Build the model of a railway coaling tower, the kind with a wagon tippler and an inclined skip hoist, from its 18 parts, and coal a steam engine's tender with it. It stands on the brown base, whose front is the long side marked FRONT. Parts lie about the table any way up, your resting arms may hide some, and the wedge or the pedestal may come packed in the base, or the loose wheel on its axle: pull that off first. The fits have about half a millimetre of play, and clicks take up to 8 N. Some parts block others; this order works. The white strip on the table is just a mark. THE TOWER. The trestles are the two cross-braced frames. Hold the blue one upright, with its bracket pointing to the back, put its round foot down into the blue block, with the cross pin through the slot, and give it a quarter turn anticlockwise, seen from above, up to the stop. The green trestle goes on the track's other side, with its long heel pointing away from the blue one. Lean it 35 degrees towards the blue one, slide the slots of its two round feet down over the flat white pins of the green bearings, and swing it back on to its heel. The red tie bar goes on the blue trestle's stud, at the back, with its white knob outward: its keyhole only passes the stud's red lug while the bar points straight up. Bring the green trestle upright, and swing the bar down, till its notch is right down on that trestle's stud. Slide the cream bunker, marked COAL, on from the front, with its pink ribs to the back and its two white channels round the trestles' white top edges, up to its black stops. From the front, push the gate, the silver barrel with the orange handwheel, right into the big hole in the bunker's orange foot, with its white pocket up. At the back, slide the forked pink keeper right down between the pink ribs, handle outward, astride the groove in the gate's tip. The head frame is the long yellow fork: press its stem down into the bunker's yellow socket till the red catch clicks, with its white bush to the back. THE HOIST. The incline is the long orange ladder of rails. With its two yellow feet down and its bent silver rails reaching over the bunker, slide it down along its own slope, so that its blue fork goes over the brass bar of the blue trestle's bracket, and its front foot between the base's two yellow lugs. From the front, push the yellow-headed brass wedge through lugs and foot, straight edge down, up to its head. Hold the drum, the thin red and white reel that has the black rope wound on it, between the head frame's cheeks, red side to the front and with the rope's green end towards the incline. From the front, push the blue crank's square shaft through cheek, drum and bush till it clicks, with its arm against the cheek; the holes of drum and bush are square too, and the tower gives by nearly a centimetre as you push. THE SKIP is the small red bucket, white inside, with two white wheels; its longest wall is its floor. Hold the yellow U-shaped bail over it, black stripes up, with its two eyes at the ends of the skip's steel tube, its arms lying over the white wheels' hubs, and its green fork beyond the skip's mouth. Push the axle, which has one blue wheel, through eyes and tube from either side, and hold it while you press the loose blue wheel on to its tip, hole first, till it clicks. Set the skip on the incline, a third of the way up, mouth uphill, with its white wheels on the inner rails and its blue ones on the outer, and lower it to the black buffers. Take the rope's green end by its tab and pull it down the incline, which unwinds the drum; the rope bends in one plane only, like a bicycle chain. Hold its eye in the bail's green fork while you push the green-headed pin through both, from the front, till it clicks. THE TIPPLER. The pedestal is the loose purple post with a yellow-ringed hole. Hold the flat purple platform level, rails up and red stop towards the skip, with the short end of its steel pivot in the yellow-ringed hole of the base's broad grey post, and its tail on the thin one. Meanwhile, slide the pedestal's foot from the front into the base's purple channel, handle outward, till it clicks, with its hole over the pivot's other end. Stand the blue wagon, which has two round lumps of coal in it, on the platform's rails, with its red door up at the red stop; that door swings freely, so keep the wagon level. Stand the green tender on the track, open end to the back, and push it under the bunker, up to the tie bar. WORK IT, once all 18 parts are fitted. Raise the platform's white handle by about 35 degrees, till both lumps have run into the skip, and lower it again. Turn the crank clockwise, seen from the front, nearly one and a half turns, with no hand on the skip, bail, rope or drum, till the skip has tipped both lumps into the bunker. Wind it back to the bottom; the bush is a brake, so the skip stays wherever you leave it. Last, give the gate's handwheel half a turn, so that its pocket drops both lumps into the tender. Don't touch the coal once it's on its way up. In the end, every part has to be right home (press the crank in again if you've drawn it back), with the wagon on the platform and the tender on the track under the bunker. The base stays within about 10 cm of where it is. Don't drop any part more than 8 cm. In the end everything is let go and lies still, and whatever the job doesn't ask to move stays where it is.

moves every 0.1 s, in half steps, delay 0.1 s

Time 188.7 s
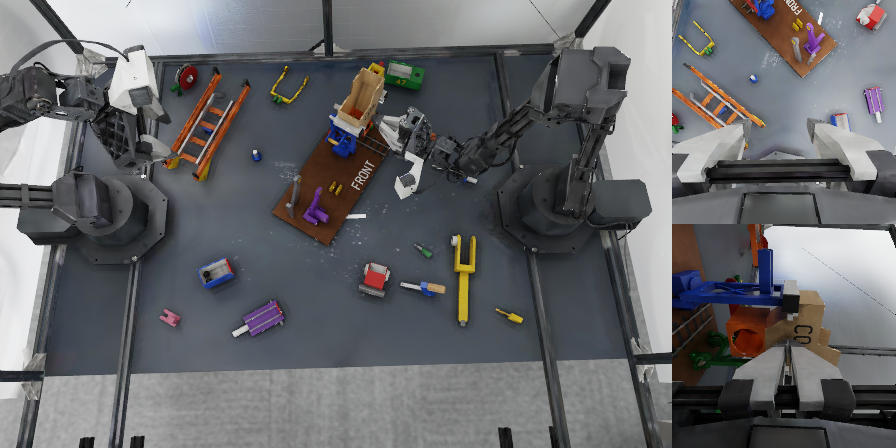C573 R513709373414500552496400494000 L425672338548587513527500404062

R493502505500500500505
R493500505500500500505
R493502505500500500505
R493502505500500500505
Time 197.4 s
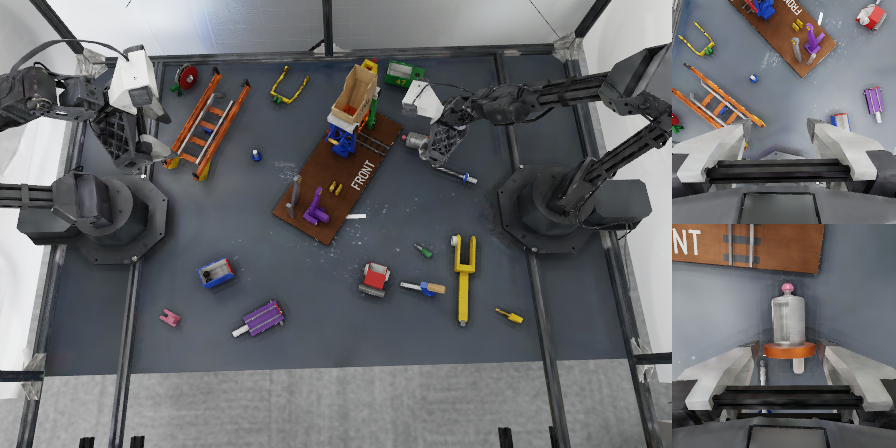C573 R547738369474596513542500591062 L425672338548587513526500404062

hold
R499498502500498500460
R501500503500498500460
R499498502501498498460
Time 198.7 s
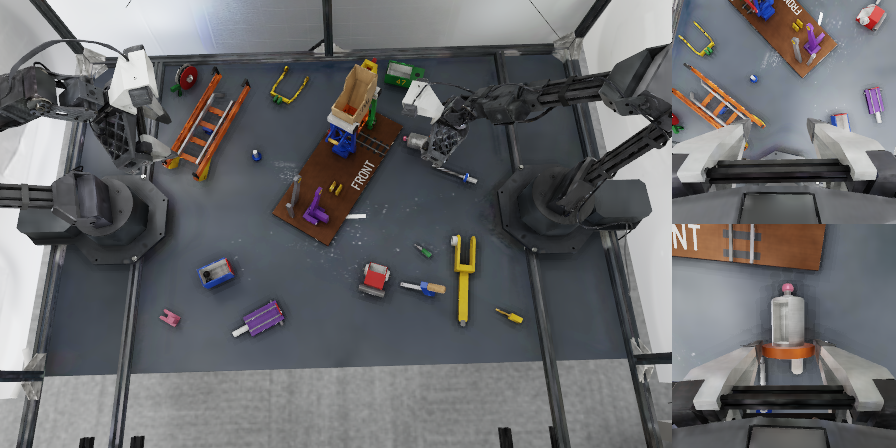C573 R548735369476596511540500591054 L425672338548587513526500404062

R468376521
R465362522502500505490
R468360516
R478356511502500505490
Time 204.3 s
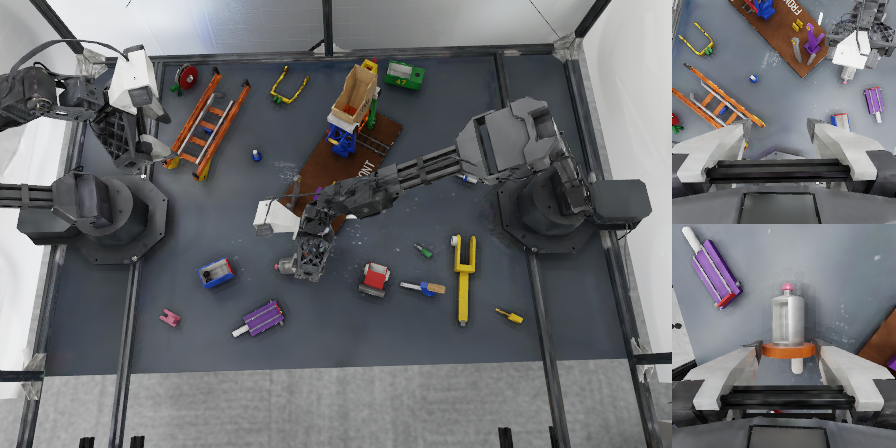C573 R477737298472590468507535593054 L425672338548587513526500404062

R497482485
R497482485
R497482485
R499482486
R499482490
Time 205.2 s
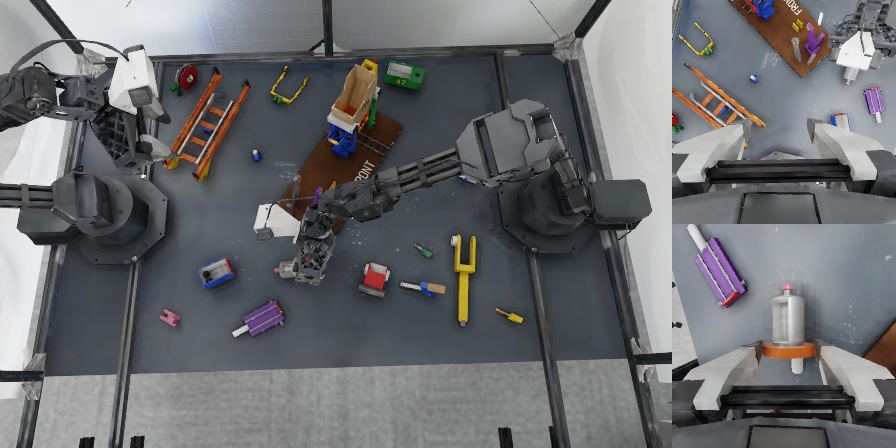C573 R477736297470590468505535593054 L425672338548587513526500404062

R498494499
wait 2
R500502500
R500508500
R500514500
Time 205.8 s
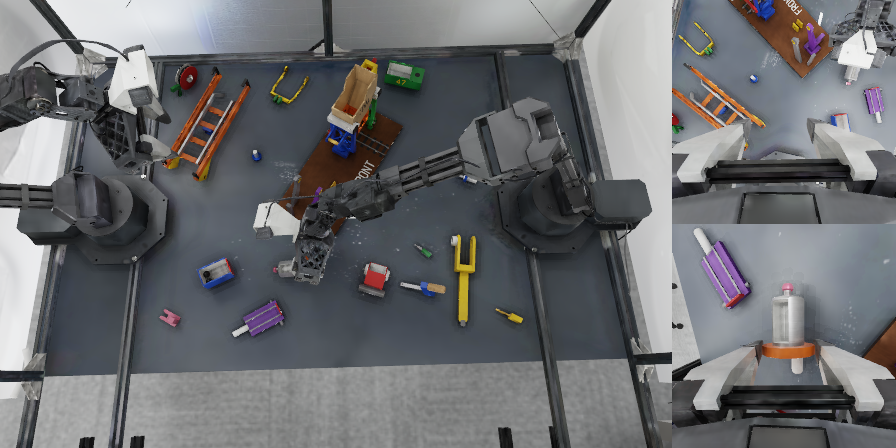C573 R476735297469590467505536593054 L425672338548587513526500404062

R502520501
R503520499
R503522499
R503526499
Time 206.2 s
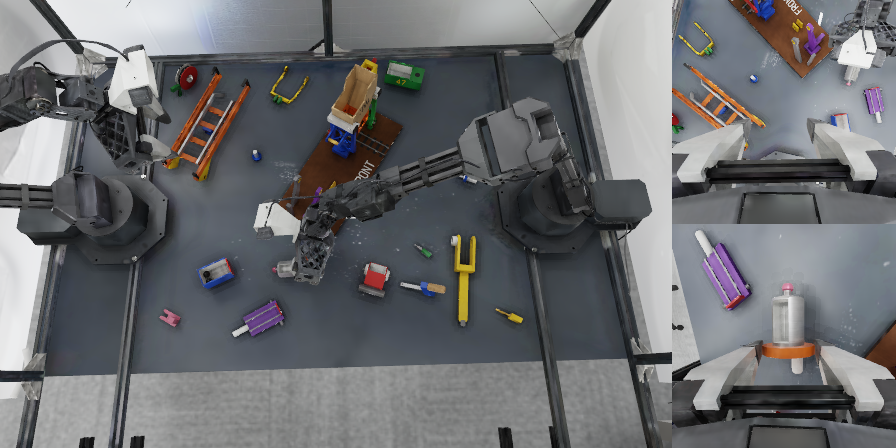C573 R476735296468589467504536593054 L425672338548587513526500404062

R503526502
R504526500
R506526501
R506526501
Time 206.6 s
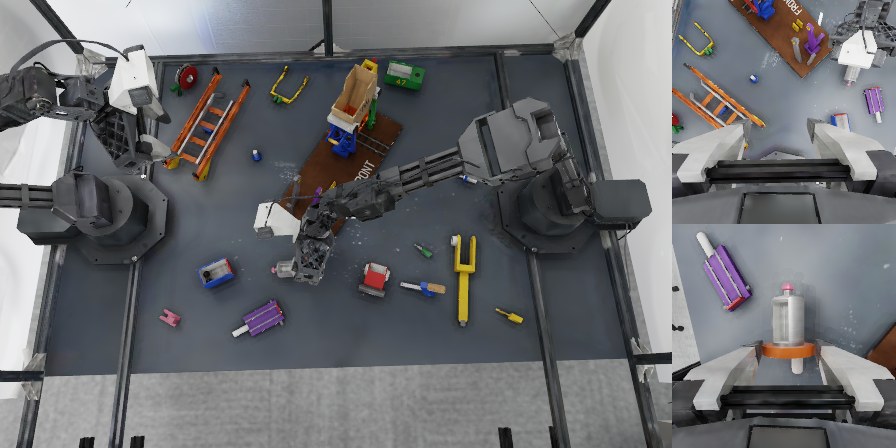C573 R476735296467589467504536593054 L425672338548587513526500404062

R506526501
R504522500
R504514500
R502506501
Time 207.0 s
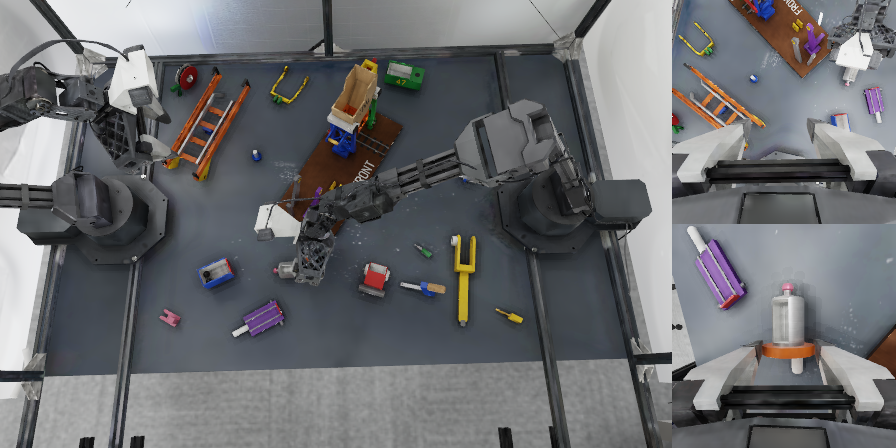C573 R476738296469589467505536593054 L425672338548587513526500404062

hold
R500504500
hold
R500500500
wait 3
R500500500500500500514
R500500500500500500509
R500500500500500500508
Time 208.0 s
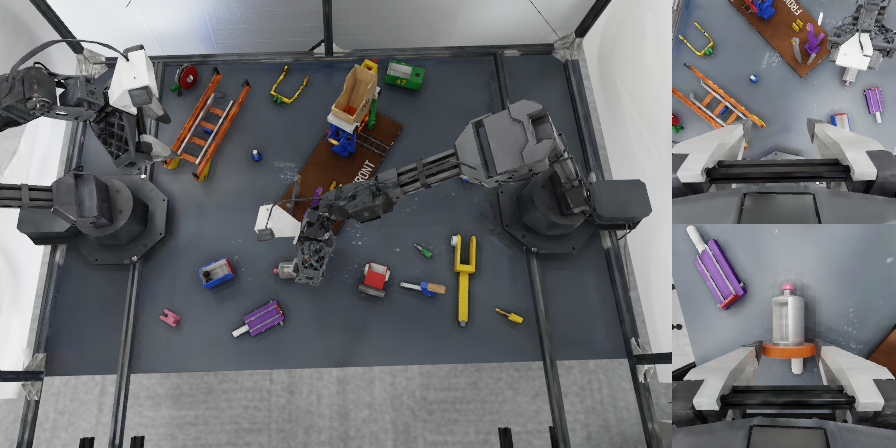C573 R477738296470590467505536593061 L425672338548587513526500404062

R498494499
R497494501
R497494501
R497494501
R497494501
R497496501
R497494501
R497496501
R497496501
R497496501
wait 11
R505486503
R509470509
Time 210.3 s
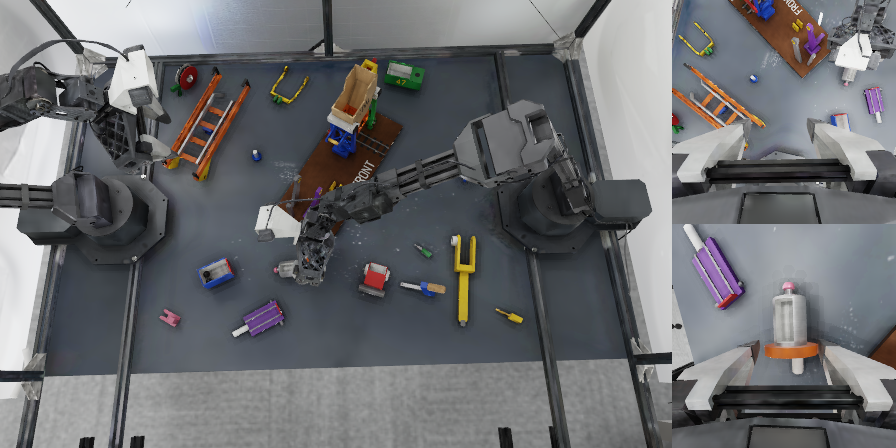C573 R476738296470589467505536593062 L425672338548587513526500404062

R516438513
R521412516500500500500
R515430494501498514500
R504460472501498531500
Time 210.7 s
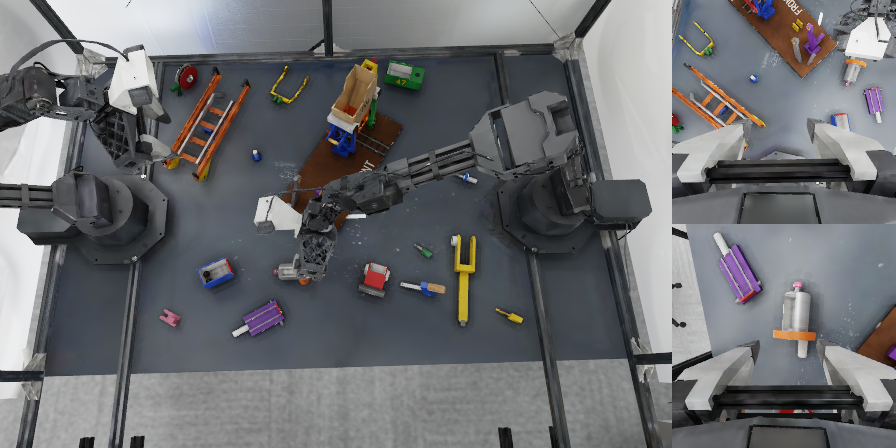C573 R477724297465588467502536593062 L425672338548587513526500404062

R505496459506498538500
R509506450507498541500
R516510459512498541500
R517512473513502542500
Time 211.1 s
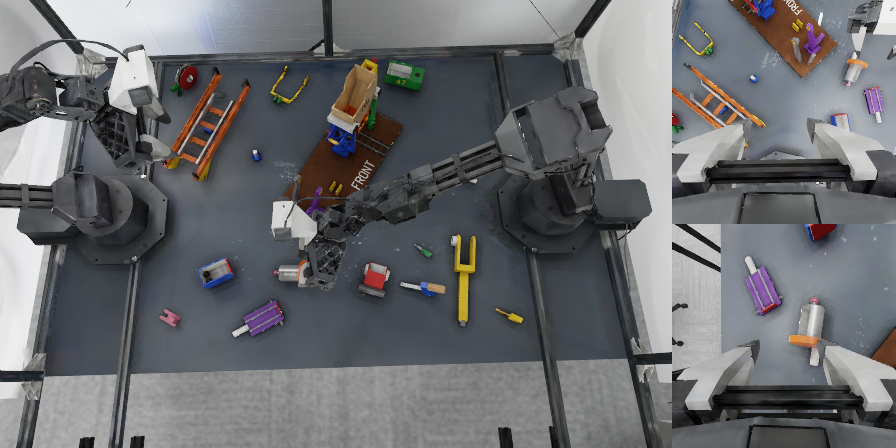C573 R477721290444577470492532595062 L425672338548587513526500404062

R524510490517504539500
R530512500515502538500
R522512501517502523500
R527512508521508521500
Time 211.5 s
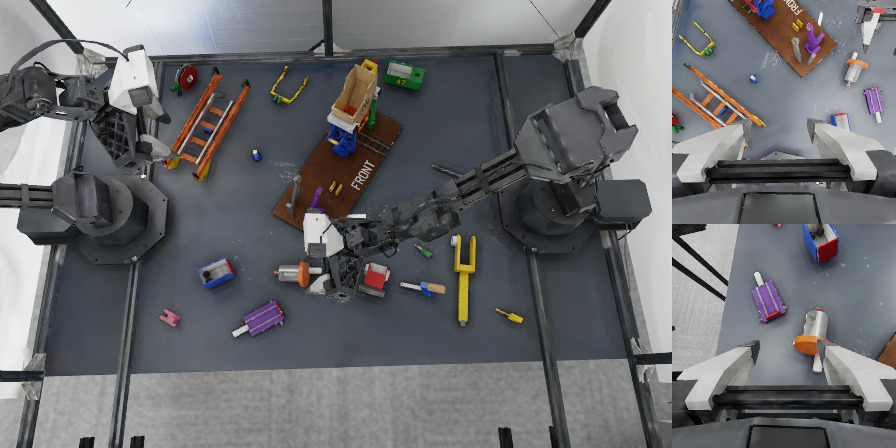C573 R480721289426563476486520597062 L425672338548587513526500404062

R536514518522516522500
R549514527526522528500
R554516535528520527500
R543536529523512520500
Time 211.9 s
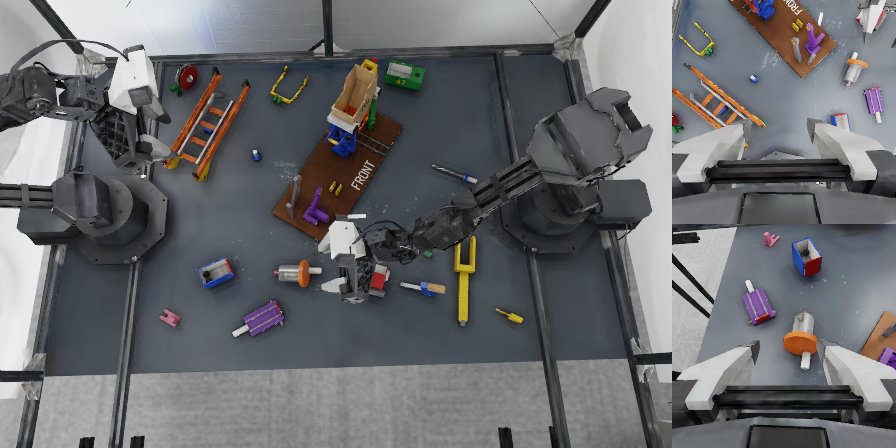C573 R485720293415552492493504600062 L425672338548587513526500404062

R529552526518508512500
R522564517513504505500
R522568510512502500500
R510560503509498496500
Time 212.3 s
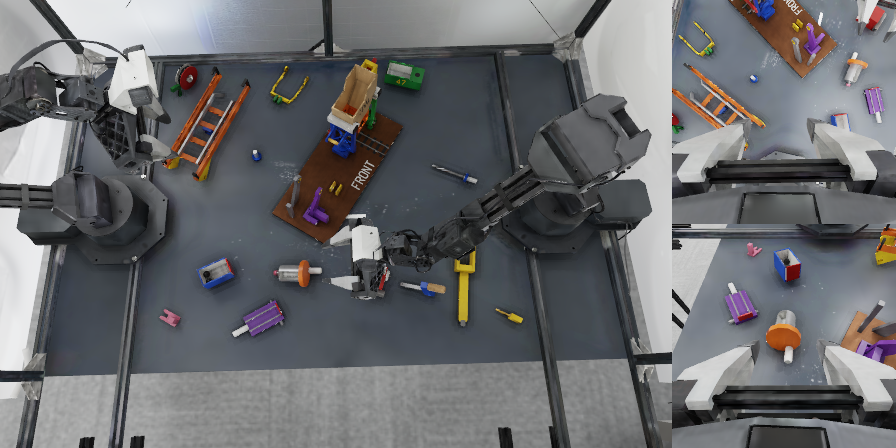C573 R488724297410543500498495600062 L425672338548587513526500404062

R502552501506498494500
R497548501504498493500
R493540501
R492538502
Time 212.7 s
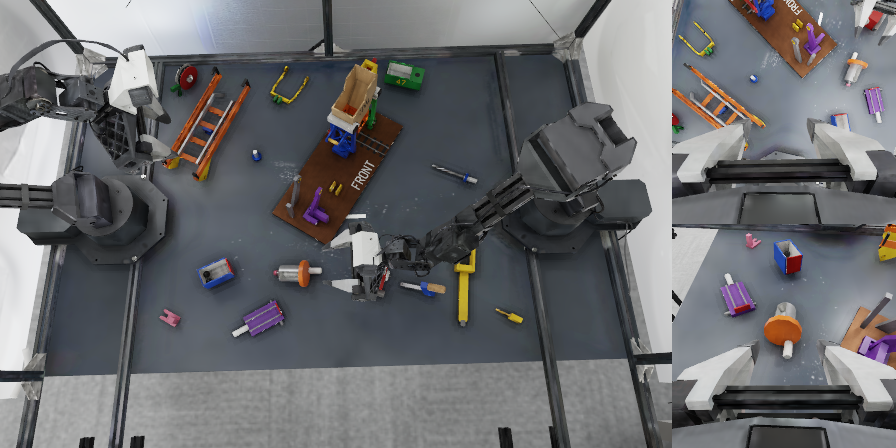C573 R487727296410544499496493600062 L425672338548587513526500404062

R491538504
R490538506
R493536508
R501534507
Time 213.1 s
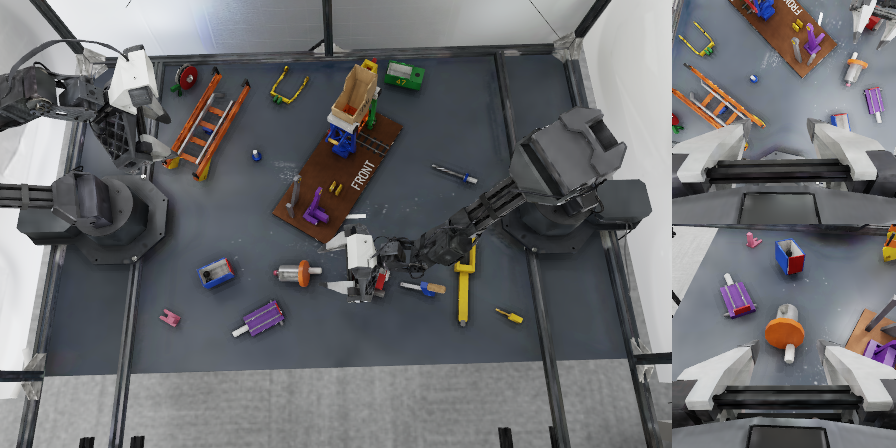C573 R485729296410544499496493600062 L425672338548587513526500404062

R503532506501502494500
R503528506
R503530506
R504530505
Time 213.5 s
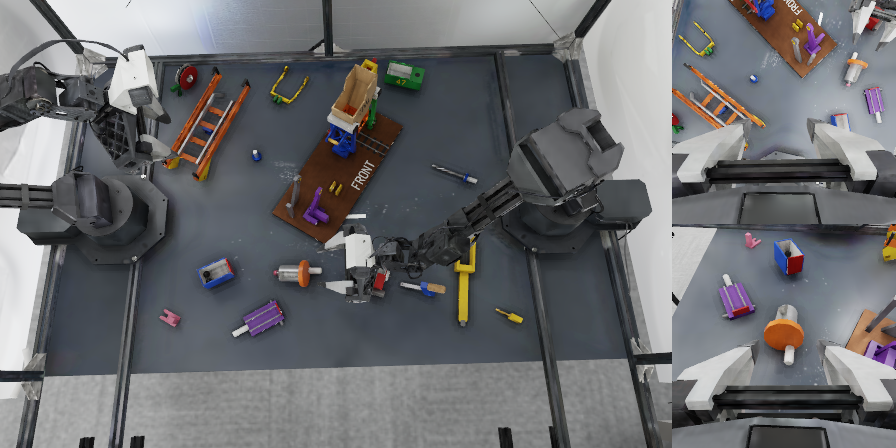C573 R485730296410545500496493600062 L425672338548587513526500404062

R503522506
R501510503
R501506503
hold
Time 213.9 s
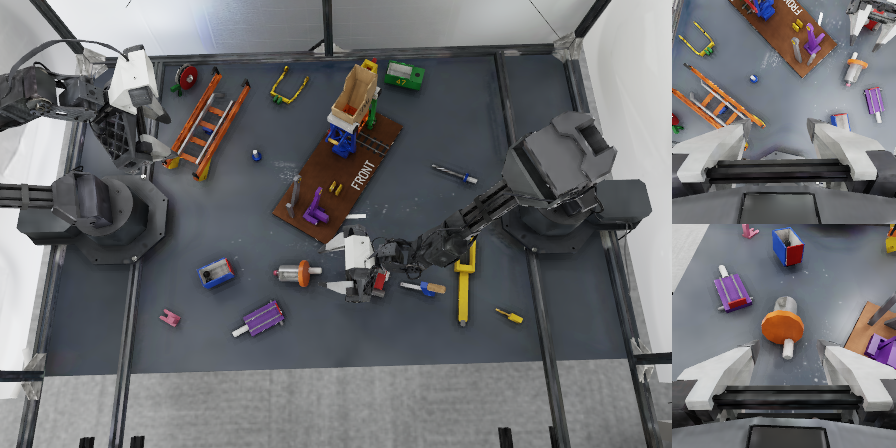C573 R485732296411546500496493600062 L425672338548587513526500404062

hold
hold
R491506495500506500500
R483510490498512499500
R474512485500512500500
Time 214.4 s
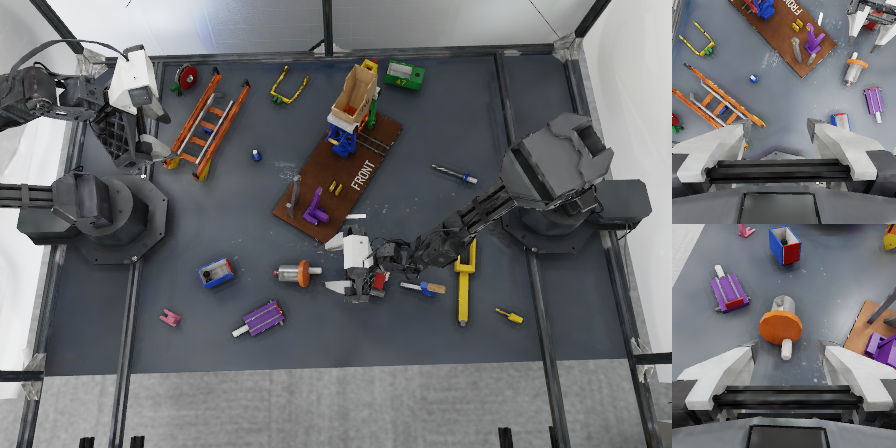C573 R483733297411546504501494600062 L425672338548587513526500404062

R477512480500508500500
R478508481
R484506484500502500500
R487504486
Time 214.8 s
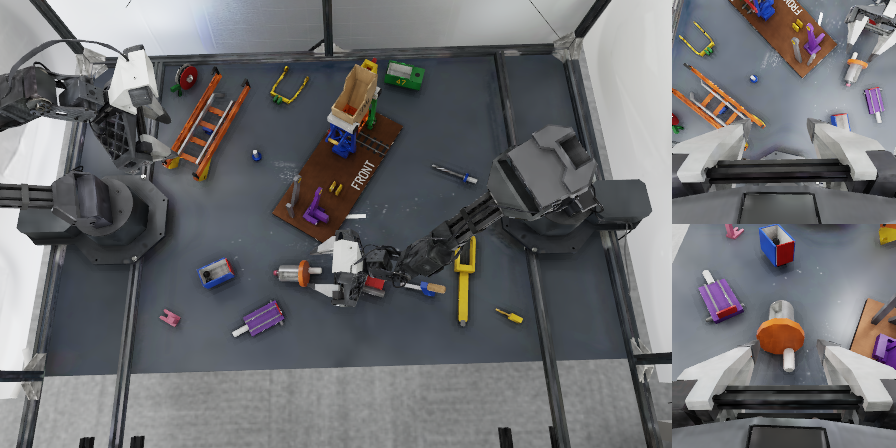C573 R479736296412546508506494600062 L425672338548587513526500404062

R489504487
R488504489
R487506490
R486504492
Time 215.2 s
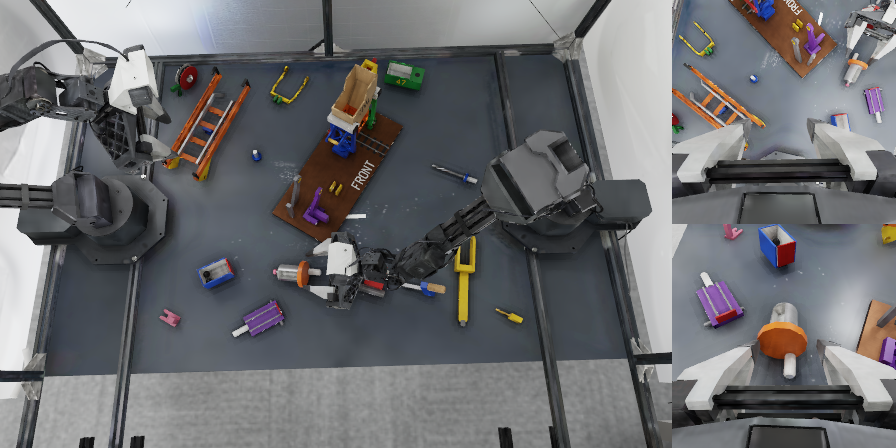C573 R477737295412546509507494600062 L425672338548587513526500404062

R492502493
R496498495
R497496498
R497496498
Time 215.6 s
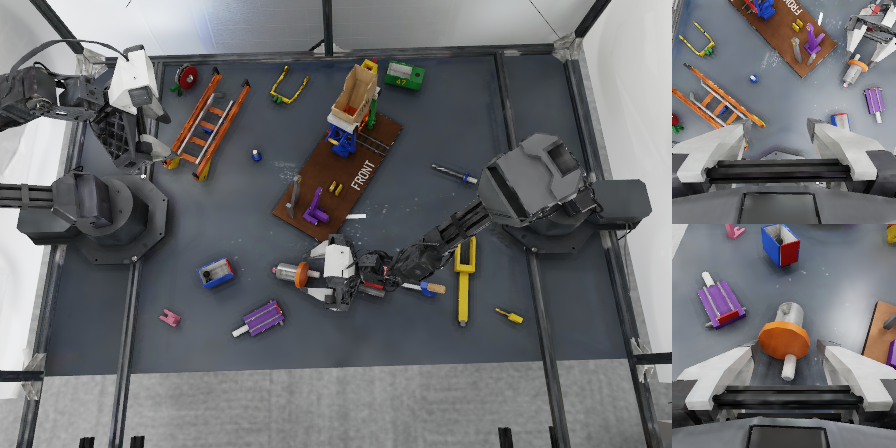C573 R476737295412546508506494600062 L425672338548587513526500404062

R498496499
hold
hold
R500498500500500500460
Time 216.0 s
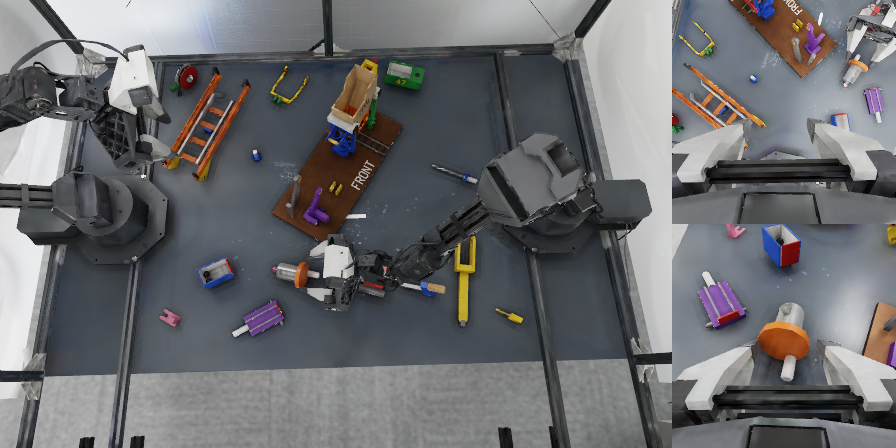C573 R476737295412546508506494600062 L425672338548587513526500404062

R500498500500500500460
R500498500500500500460
R499498497500500500472
R499498497500500500484
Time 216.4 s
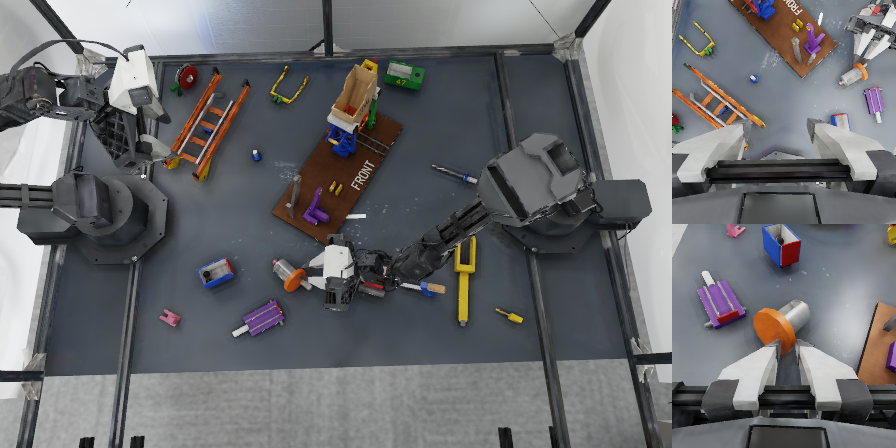C573 R476738295412547508505493600014 L425672338548587513526500404062

R499498497500500500486
R501498498500500500486
R501498498500500500487
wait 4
R500498500500500500540
R499496497499500502540
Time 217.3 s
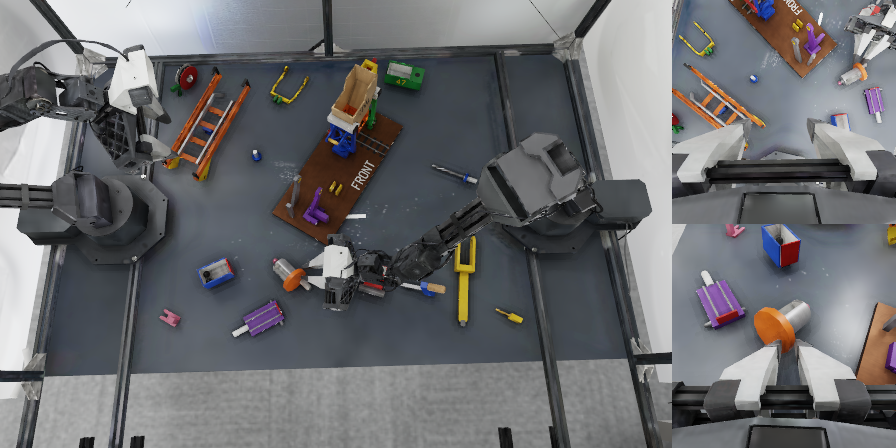C573 R476738295412547508506493600022 L425672338548587513526500404062

R500498500499500502540
R500500500500500500519
R500498500500500500506
hold
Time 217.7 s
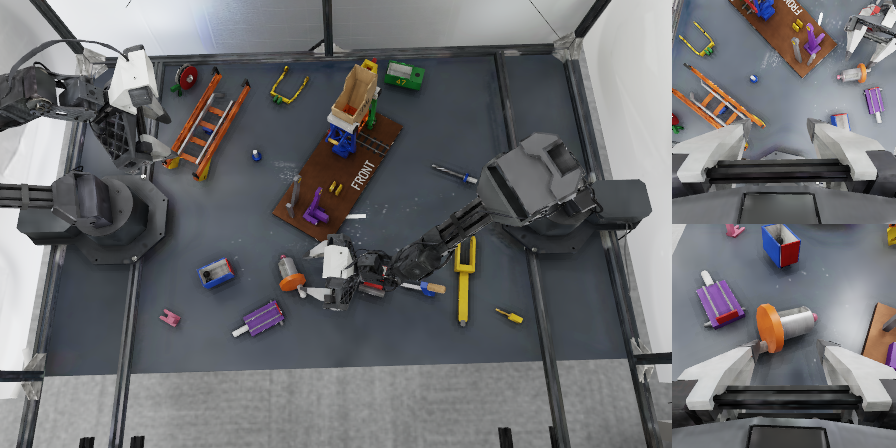C573 R476737295412547508506493600061 L425672338548587513526500404062

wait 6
R510494499
R521488496
R530484496
R532486495
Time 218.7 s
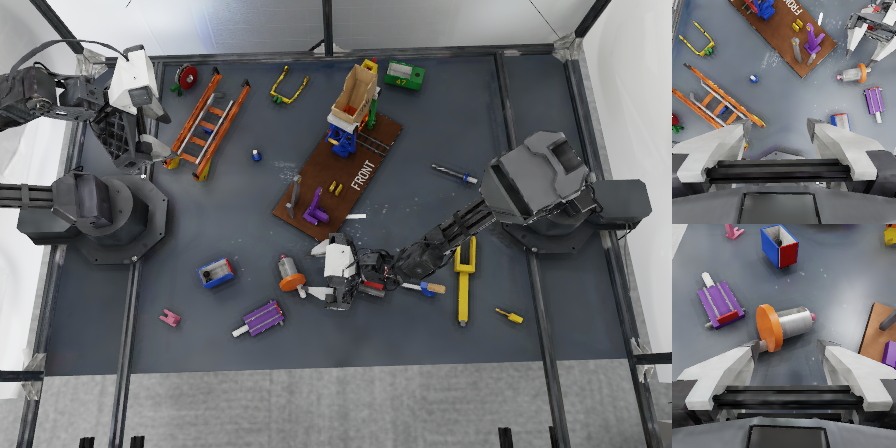C573 R478736295412547508506494600062 L425672338548587513526500404062

R531490494
R525492496
R520498497
R517498498
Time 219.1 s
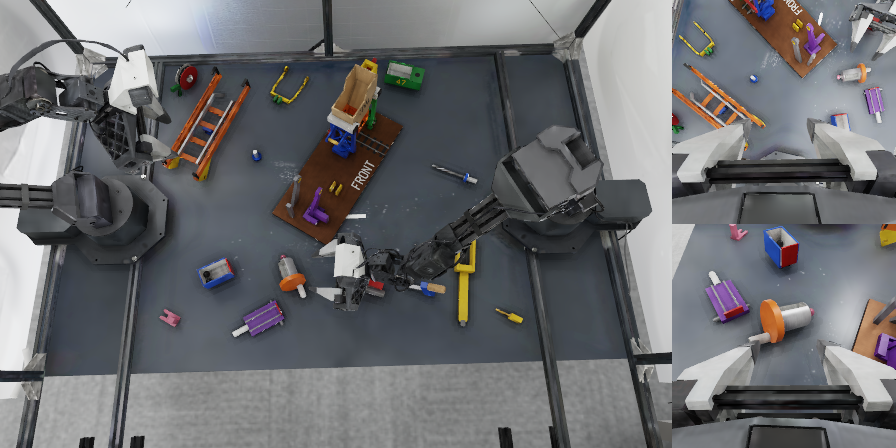C573 R481733294412546508506494600062 L425672338548587513526500404062

R519496499
R520494497
R520496497
R515500497
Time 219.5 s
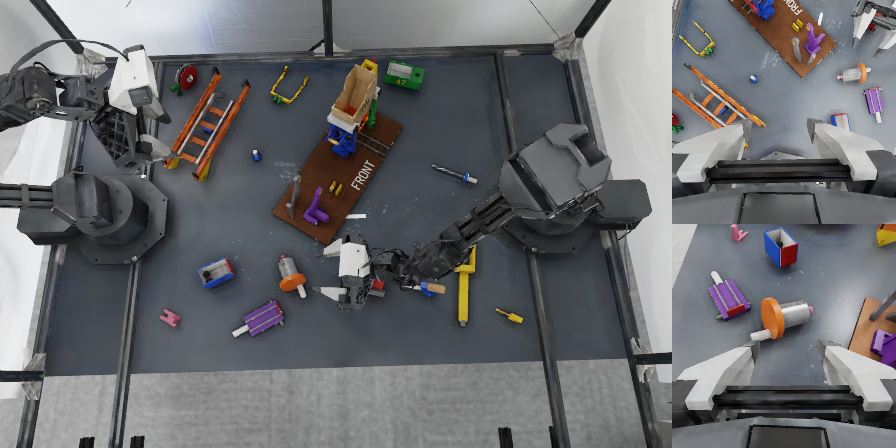C573 R484732294412546508506494600062 L425672338548587513526500404062

R512502500
R509504500
R507506499
R505504498
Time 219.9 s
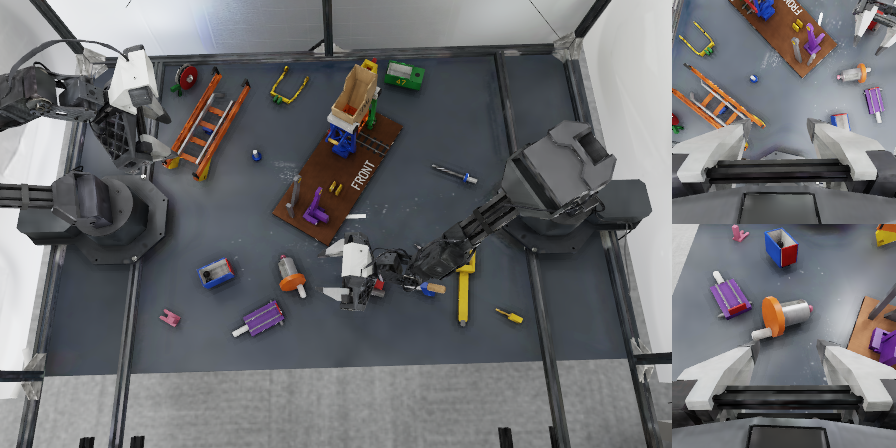C573 R484732294412546508506494600062 L425672338548587513526500404062

R505504498
R504506500
R503504499
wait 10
R494478506502504501500 L512504495500508504500
R489456512505508503500 L522508489501516507500
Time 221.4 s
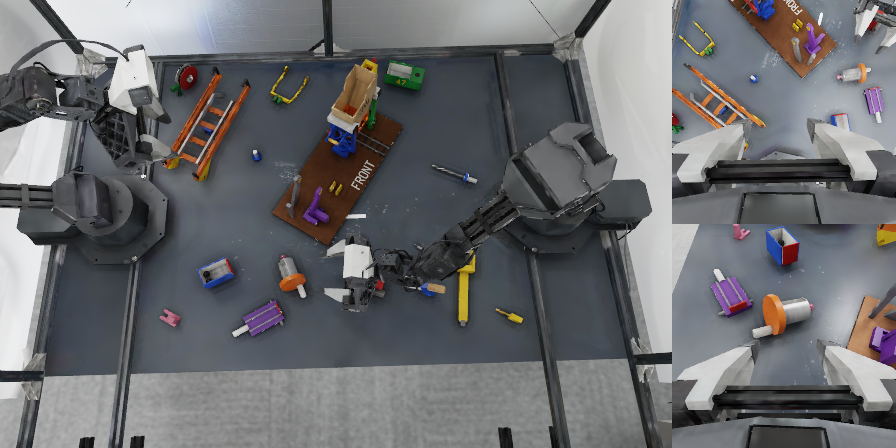C573 R485732294412547509506492599062 L425672338547587513526500403062

R482426511504510505500 L535512483499526511500
R477404508501510507500 L542510478497530510500
R479410504498508508500 L540508481497528510500
R482410504497508505500 L541510480497528510500
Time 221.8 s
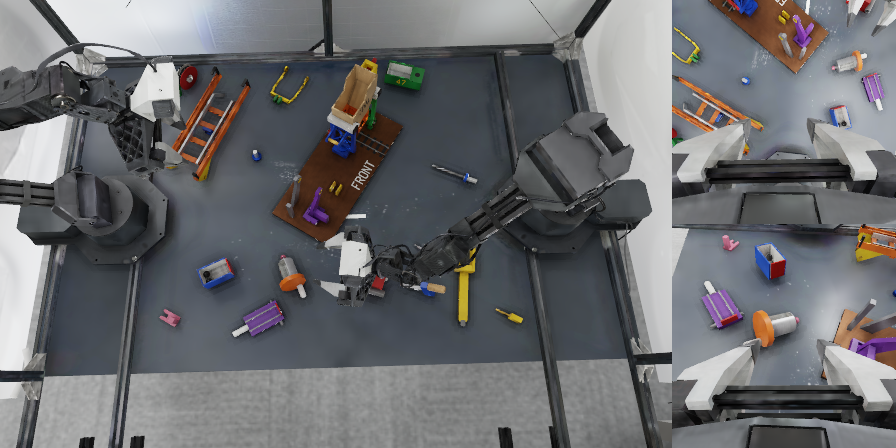C573 R483721297412545516511486598062 L431675335542591505510500401062

R485406503498508503500 L543512476497530510500
R486414501495506504500 L536510477496528507500
R490412497493504505500 L538510478497528505500
R494406494492500502500 L541512475496530507500
